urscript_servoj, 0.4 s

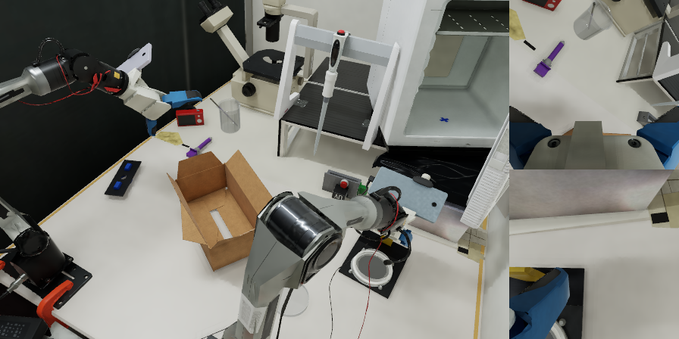R joints -24 99 -61 16 16 112, 451 -428 60, 61 -8 -79, -12 -99 1, 61. L joints -14 84 -76 -2 46 86, 425 163 220, 66 -24 -71, 41 -68 61, 45. Camera -208 -416 820, 63 35 -69, 48 -88 -1
servoj([-0.4164, 1.7357, -1.0667, 0.2750, 0.2861, 1.9482]) # right
rq_move(147) # right
servoj([-0.2410, 1.4632, -1.3282, -0.0361, 0.8083, 1.4974]) # left
rq_move(175) # left

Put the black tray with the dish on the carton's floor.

servoj([-0.4131, 1.7846, -1.0866, 0.3390, 0.2601, 1.8842]) # right
rq_move(169) # right
rq_move(173) # left
